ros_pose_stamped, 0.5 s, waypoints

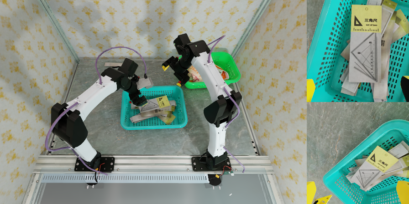R 405 -101 228, 21 30 -93, -65 -67 -36, 93. L 326 61 173, 19 -45 -87, -94 -35 -2, 93. Camera -112 3 855, 50 -1 -87, 0 -100 0
right_pose: {position: {x: 0.4050, y: -0.1006, z: 0.2277}, orientation: {x: -0.913, y: 0.362, z: -0.045, w: 0.182}}
right_gripper: {position: 0.0930}
left_pose: {position: {x: 0.3264, y: 0.0608, z: 0.1729}, orientation: {x: 0.795, y: -0.552, z: 0.213, w: 0.136}}
left_gripper: {position: 0.0930}

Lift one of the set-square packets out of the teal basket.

left_pose: {position: {x: 0.3193, y: 0.0487, z: 0.1758}, orientation: {x: 0.780, y: -0.581, z: 0.184, w: 0.144}}
